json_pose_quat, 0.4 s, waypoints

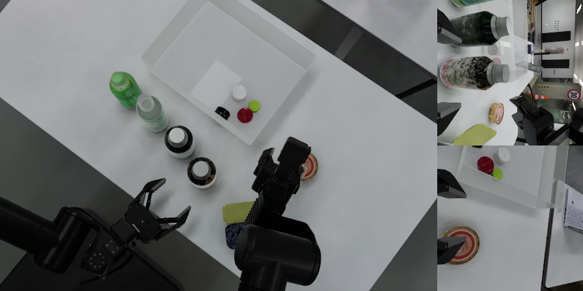R 601 -240 103, 63 13 -77, 19 -98 0, 54. L 396 -96 85, 95 -17 -26, -17 -99 1, 78. Camera 409 -205 1027, 14 11 -98, 61 -80 0
{"right": {"position": [0.601, -0.240, 0.103], "rotation": [0.034, -0.935, -0.091, -0.340], "gripper": 0.054}, "left": {"position": [0.396, -0.096, 0.085], "rotation": [0.055, 0.790, -0.066, 0.607], "gripper": 0.078}}

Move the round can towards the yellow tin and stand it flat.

{"right": {"position": [0.596, -0.286, 0.081], "rotation": [0.042, -0.929, -0.109, -0.351]}, "left": {"position": [0.396, -0.095, 0.085]}}
